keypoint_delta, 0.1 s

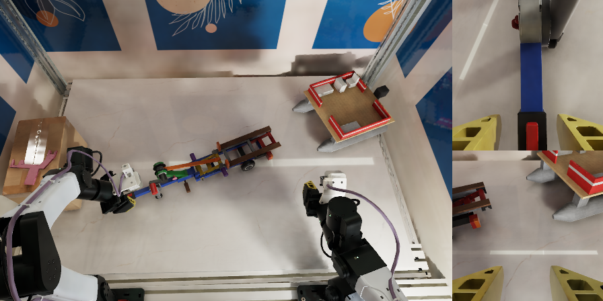R 249 770 314, -2 42 91, 100 1 2, 34. L -281 864 316, 47 86 19, 40 -2 -91, 40. Camera 905, 0 88 48, 100 0 0

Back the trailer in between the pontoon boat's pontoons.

R500500500496500500505500500 L500500500498500504502500496
